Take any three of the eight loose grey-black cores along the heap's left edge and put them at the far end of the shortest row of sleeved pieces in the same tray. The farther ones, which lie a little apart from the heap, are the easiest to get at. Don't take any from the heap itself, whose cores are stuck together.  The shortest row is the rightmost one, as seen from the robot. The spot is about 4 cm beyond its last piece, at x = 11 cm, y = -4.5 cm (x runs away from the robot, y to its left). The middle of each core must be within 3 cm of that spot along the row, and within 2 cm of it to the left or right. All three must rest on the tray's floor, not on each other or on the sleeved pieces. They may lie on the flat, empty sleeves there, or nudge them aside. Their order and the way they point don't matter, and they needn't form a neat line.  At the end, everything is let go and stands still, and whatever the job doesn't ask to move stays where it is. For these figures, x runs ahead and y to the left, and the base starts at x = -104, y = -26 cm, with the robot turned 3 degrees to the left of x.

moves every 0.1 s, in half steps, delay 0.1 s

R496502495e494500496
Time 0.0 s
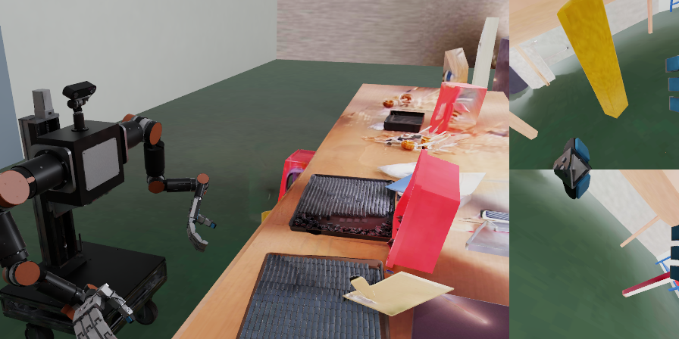C520 R390764582569571488522495597141e296734621 L446788811592538496493507400144e369739853 E500524

R484508478502496499500e474502482
R467514456504490499500e448502461
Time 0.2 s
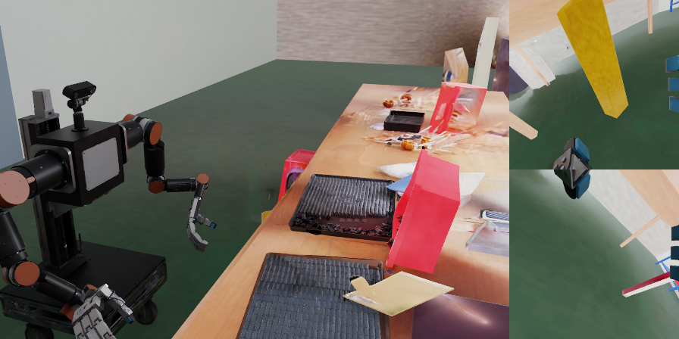C520 R389765580570571490520494598141e294734619 L446788811592538496493507400144e369739853 E500524

R452514436504486499500e426496446
R437504423501484497500e407488435
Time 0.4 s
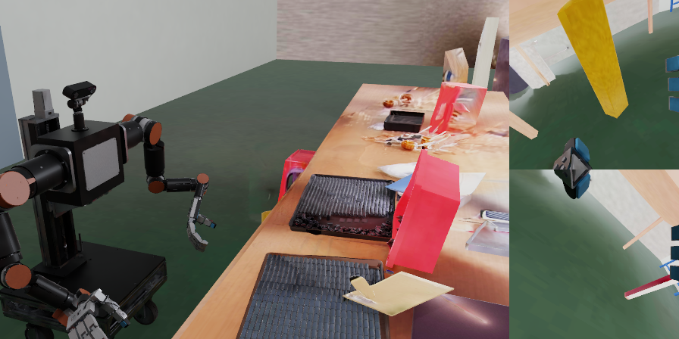C520 R385766574571571496514492599141e286733613 L446788811592538497493507400144e369739853 E500524

R424484412499480498500e390474429
R419458410496474499500e376454419
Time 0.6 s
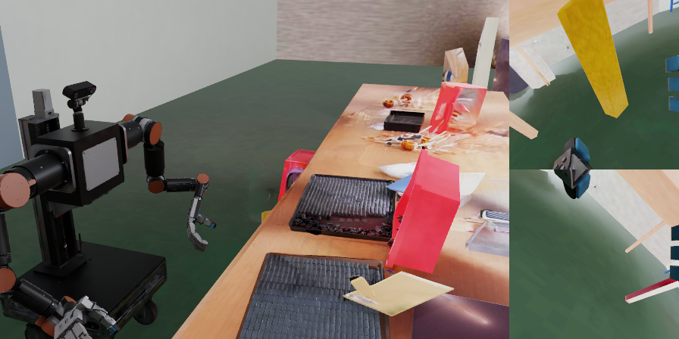C520 R377765565572569502506491599141e274730605 L446788811592538497493507400144e369739853 E500524

R419434416490470501500e375432417
R427408437486462503500e376410419
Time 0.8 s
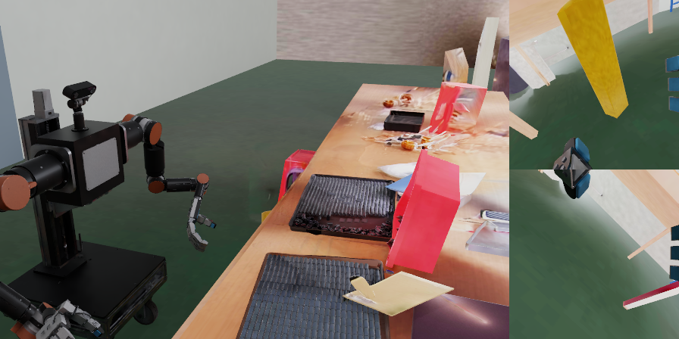C520 R369757557572569509493494600141e261723597 L446788811592538496493507400144e369739853 E500524

R437390459482458509500e388388423
R451384488478454516500e402370429
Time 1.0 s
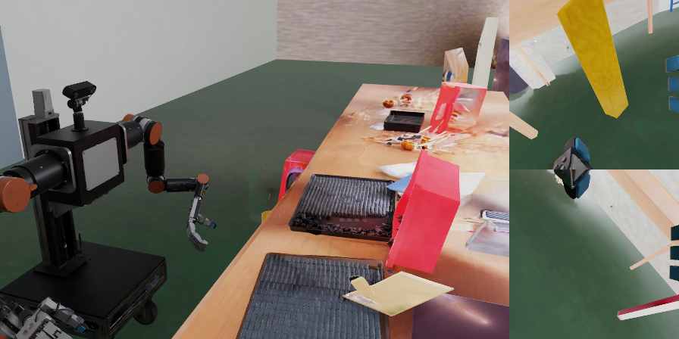C520 R362745552568572516477500597141e248712588 L446788811592538496493507400144e369739853 E500524

R468384518476450521500e424360436
R480400539473450527500e446358445
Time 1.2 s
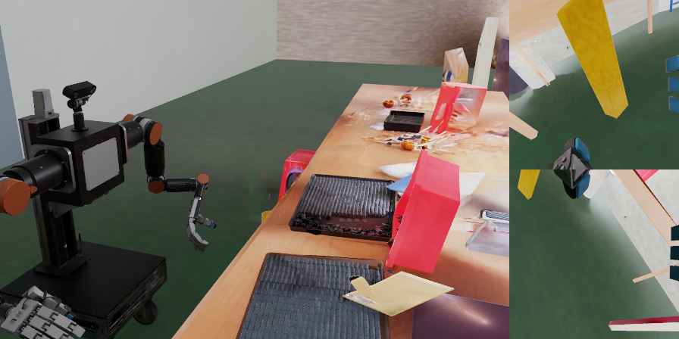C520 R358732555558578522458505591141e239697581 L446788811592538496493507400144e369739852 E500525

R489418557475452530500e469362456
R493438568475456532500e487372464
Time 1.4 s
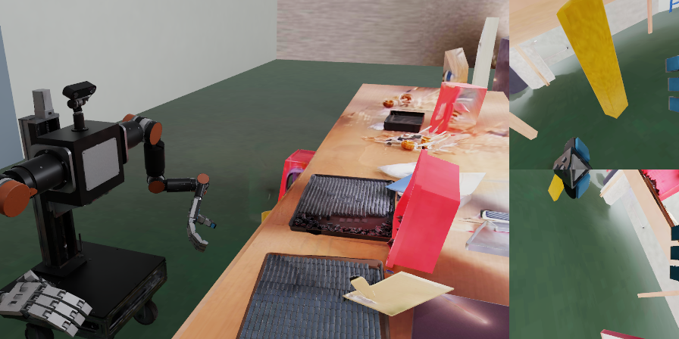C520 R357723561544586525441507580141e235682576 L446788811592538496493507400144e369739852 E500525

R495458568479462529500e503390471
R494474560481468524500e512410479
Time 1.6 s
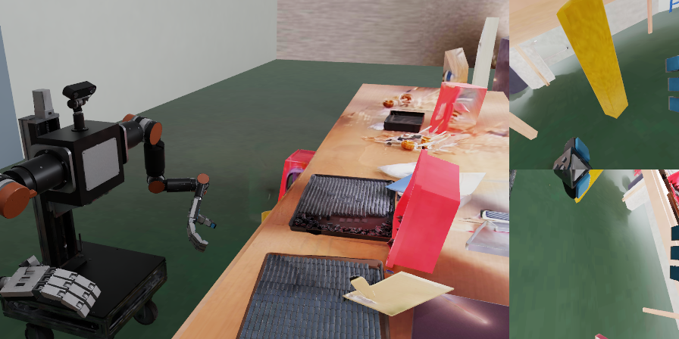C520 R356718569530593523429506570141e235670573 L446788811592538496493507400144e369739852 E500525

R494486543485476518500e512436487
R498492524491486512500e508464493
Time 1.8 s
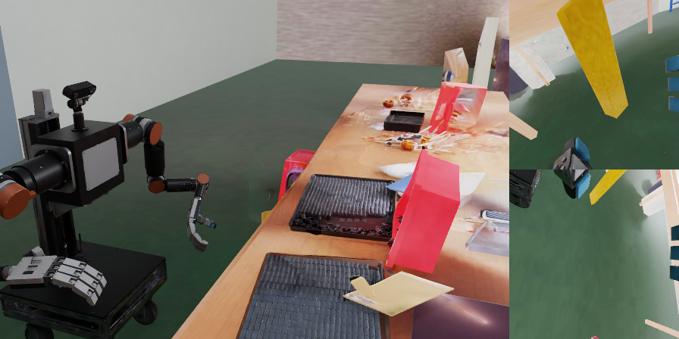C520 R356717574521596520422504562141e236663572 L446788811592538496493507400144e369739852 E500525

R501496508497496503500e503488497
hold
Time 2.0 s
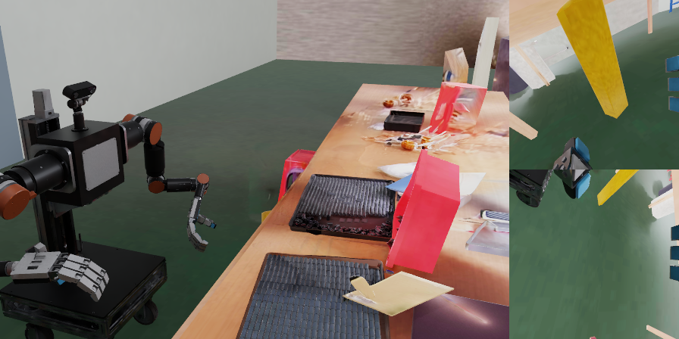C520 R356716575519596519420504560141e237661571 L446788811592538496493507400144e369739852 E500525

hold
hold
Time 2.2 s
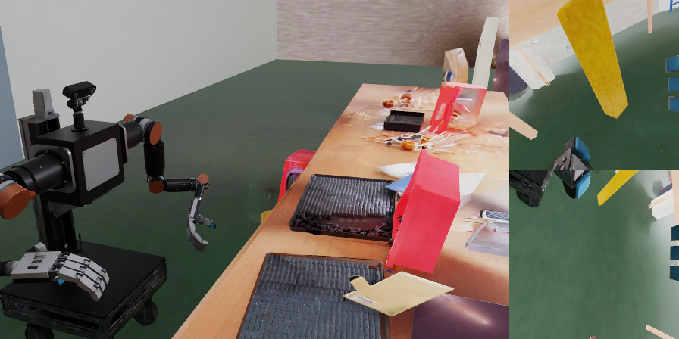C520 R356716576519596519420504561141e237660571 L446788811592538496493507400144e369739852 E500525

hold
R500498494498500501500e502492499
R501490478495500504500e509470495
R503478461491502510500e520444491
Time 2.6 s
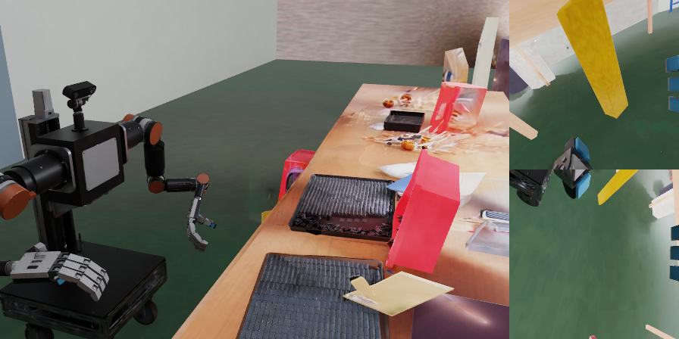C520 R356715574518597518420504560141e238657571 L446788811592538496493507400144e369739852 E500525

R512464451487500511500e534422488
R526454453485498512500e553408487
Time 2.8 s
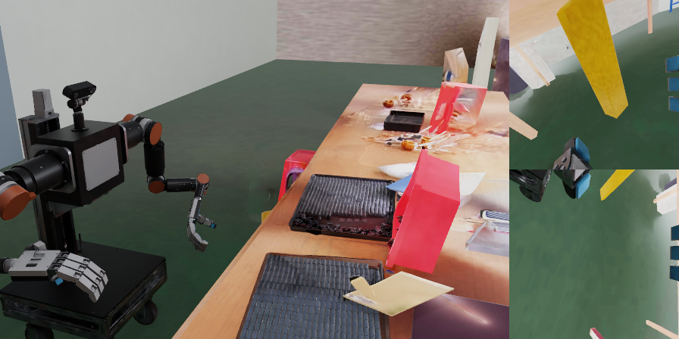C520 R357712568514598514421503561141e242649569 L446788811592538496493507400144e369739852 E500525

R543442461483494512500e573396489
R563444481486490514500e593398494
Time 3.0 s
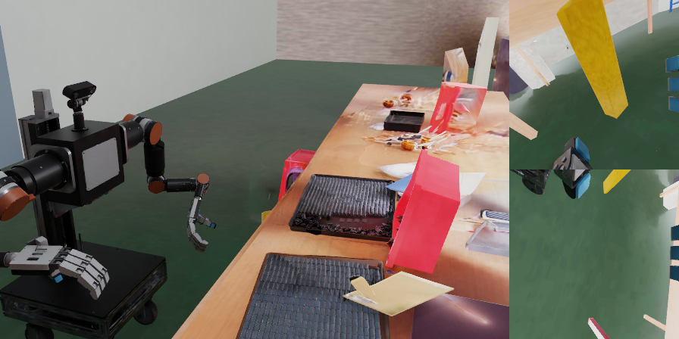C520 R361705564509599509419502559141e249638568 L446788810592538496493507400144e369739852 E500525

R587438505484486510500e607406502
R599448534490482508500e617420507
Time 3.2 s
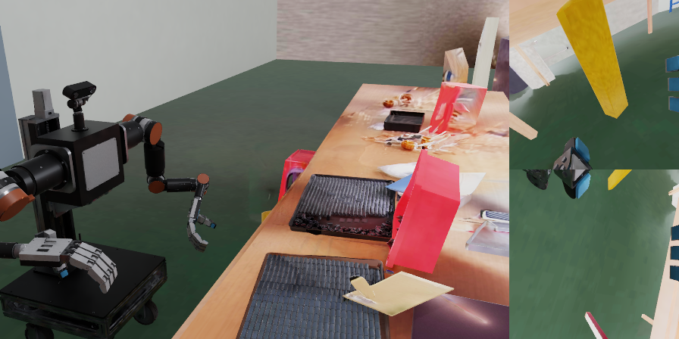C520 R371698564505600503417503555141e260628568 L446788810592538496493507400144e369739852 E500525

R609456561492480507500e624434515
R607470580496478508500e621452518
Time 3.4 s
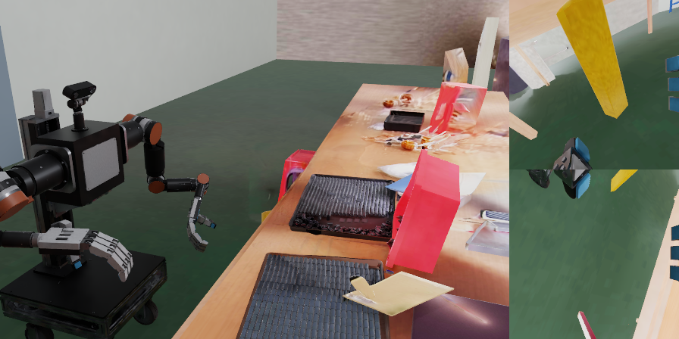C520 R383693570503600501413502549141e274621570 L446788810592538496493507400144e369739852 E500525

R596482589502478506500e609470520
R578492587503482503500e593482522
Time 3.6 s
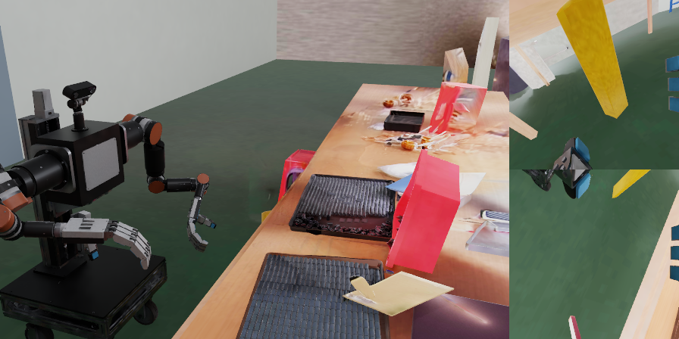C520 R394691580500600502409500541141e286617572 L446788811592538496493507400144e369739852 E500524

R559498575503486503500e569490520
R533500546503492501500e540496511
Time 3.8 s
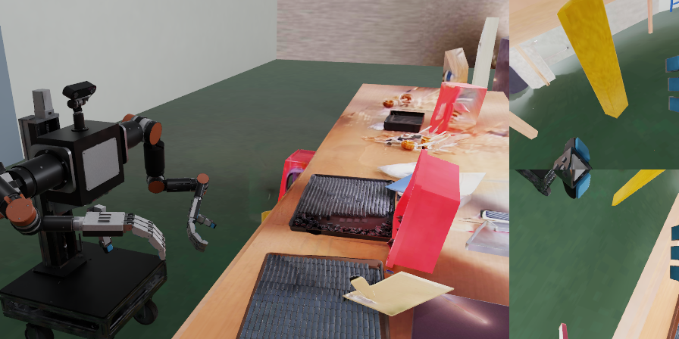C520 R400690588499600503407498536142e294616573 L446788811592538496493507400144e369739853 E500524

R510500516e512498504
hold
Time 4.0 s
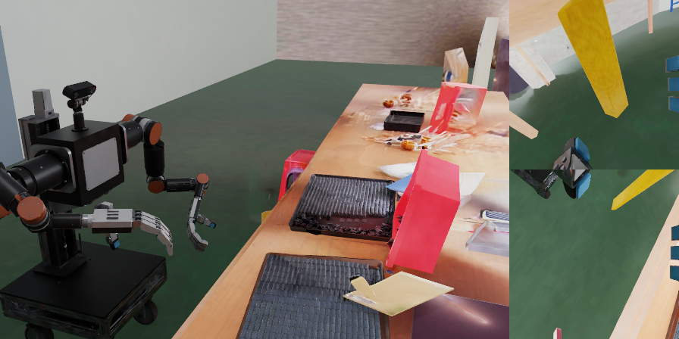C520 R402690590499600504406498535142e296616574 L446788811592538497493507400144e369739853 E500524

hold
hold
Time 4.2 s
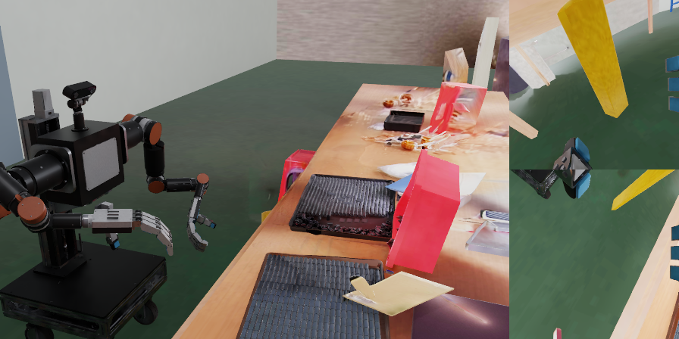C520 R402690590499600504406498535142e297616574 L446788811592538497493507400144e369739853 E500524

hold
B505500505
B510500510
B515500514
B519500516
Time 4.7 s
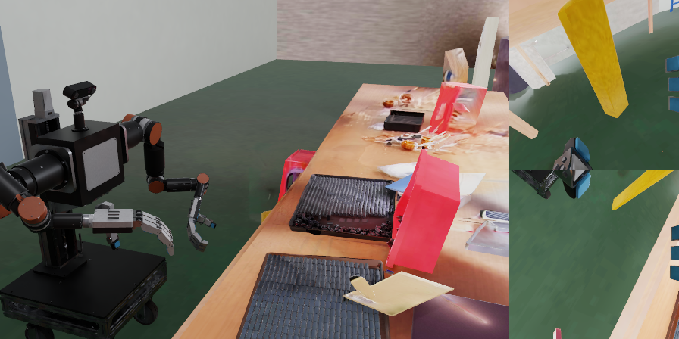C520 R404690591499600504406498534142e299616574 L446788812592538497494507400144e369739853 E500524

B520499518
B521499519
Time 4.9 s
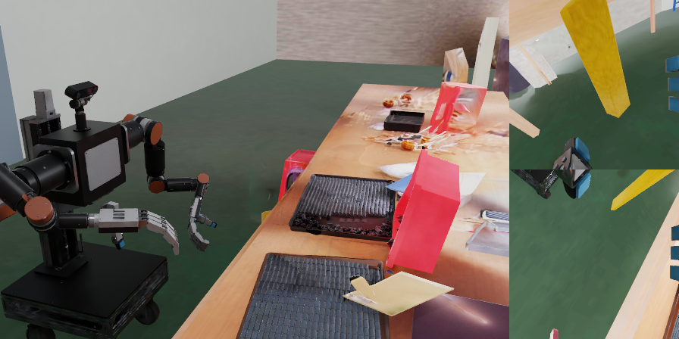C520 R409690591499600504406498533142e303616573 L448788813592538498496507400144e370739853 E500524

B521499519
B521499519
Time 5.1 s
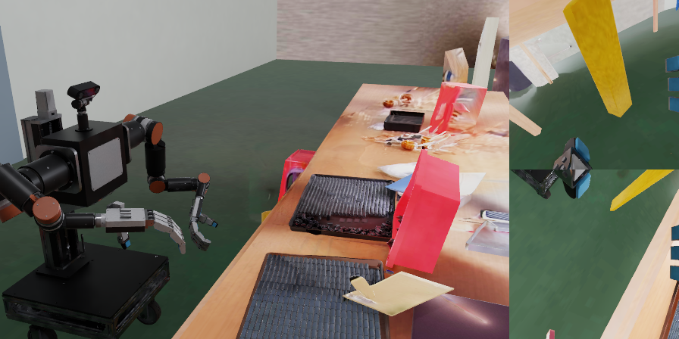C520 R413690592499600504405498531142e308616572 L449788814592538500497507400144e370739853 E500524

B521499519
B521499519
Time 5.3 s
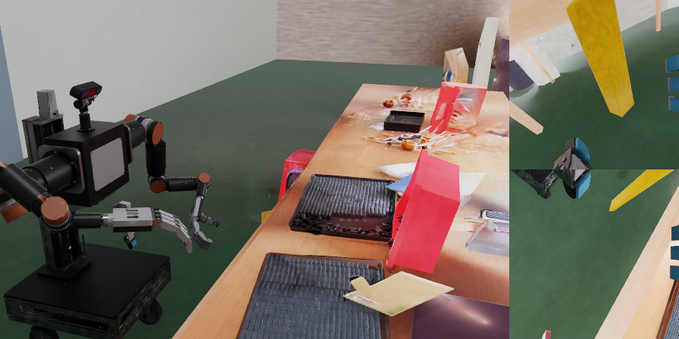C520 R418690593499600504405498530142e313616571 L450788816592538501499507400144e371739853 E500524

B521499519
B521499519
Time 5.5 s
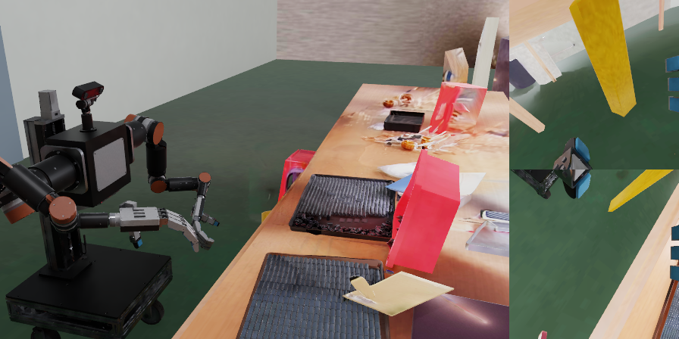C520 R423690594499600504404498528142e319616571 L451788817592538503500507400144e372739853 E500524

B521499519
B521500519
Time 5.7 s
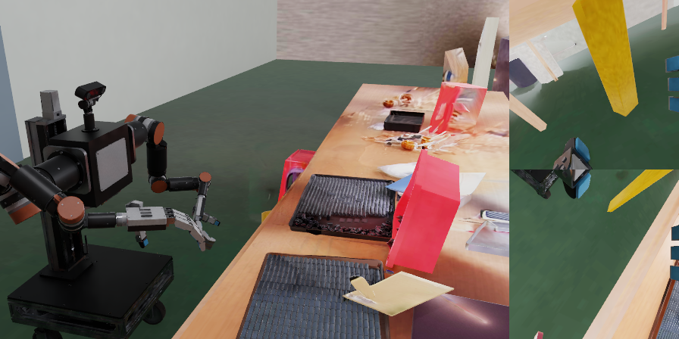C520 R428690595499600504404498527142e324616570 L452788819592538504502507400144e372739853 E500524

B521500519
B521500519
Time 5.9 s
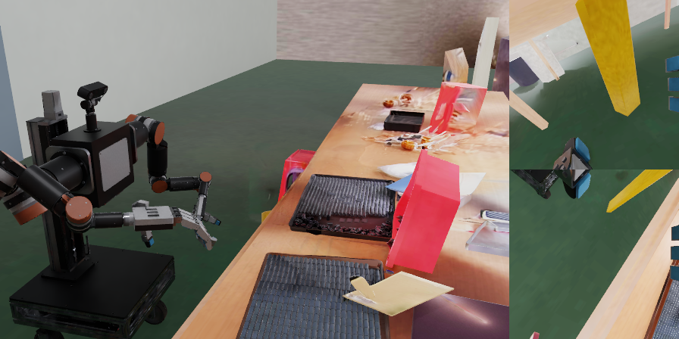C520 R432690596499600503403498525142e329616569 L454788820592538506504507400144e373739854 E500524

B521500519
B521500519
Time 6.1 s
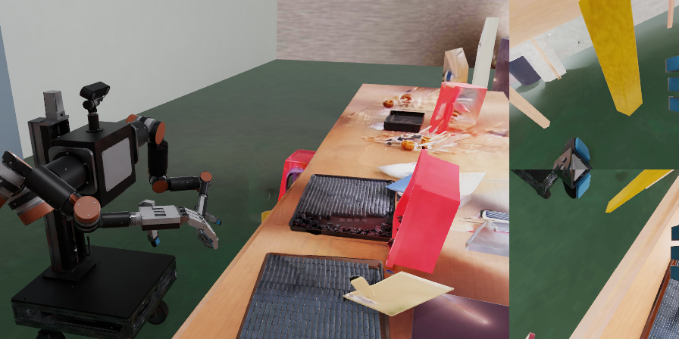C520 R437690597499600503403498524142e334616569 L455788821592538507505507400144e373739854 E500524

B521500519
B521500519
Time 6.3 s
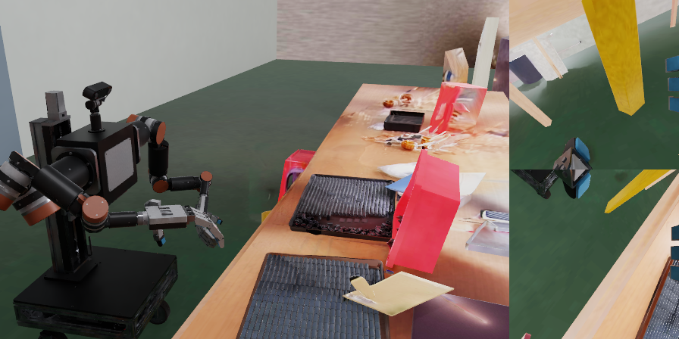C520 R442690598499600503403498522142e339616568 L456788823592538509507507400144e374739854 E500524

B521500519
B521500519
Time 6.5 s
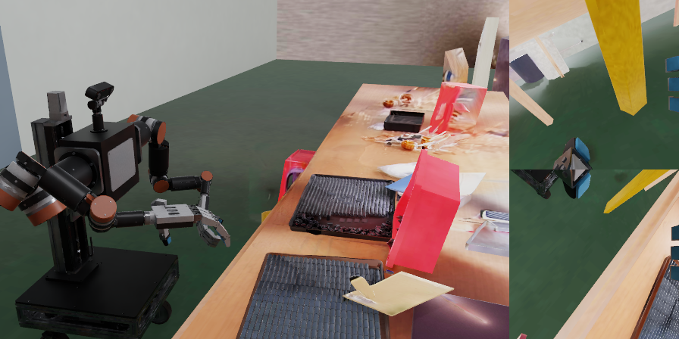C520 R446690600499600503402498521142e344616568 L457788824592538510508507401144e374739854 E500524

B522501519
B522501519
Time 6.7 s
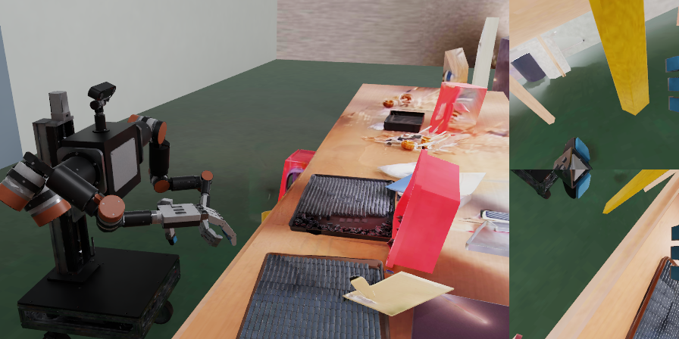C520 R451690601499600503402498519142e349616568 L458788826592538512510507401144e375739854 E500524

B522501519
B521500519
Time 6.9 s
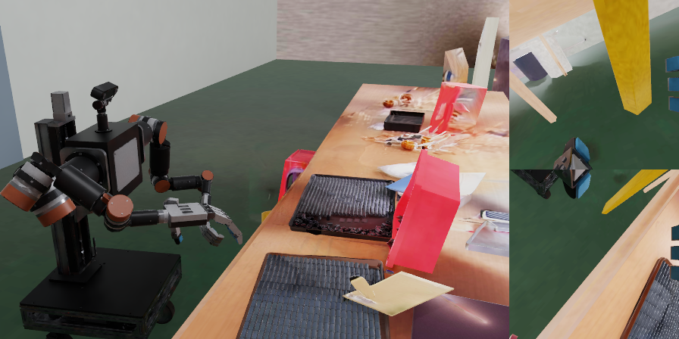C520 R456690603499600503402498517142e355616568 L459788828591538513512507401144e376739855 E500524

B521500519
B521500519
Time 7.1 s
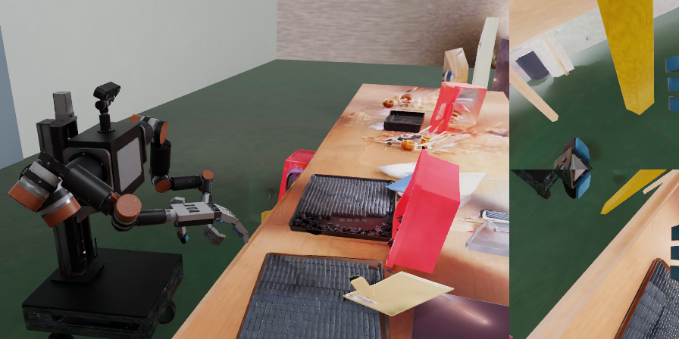C520 R460690604499600503401498516142e360616568 L460788829591538515513507401144e376739855 E500524

B521500519
B521500519
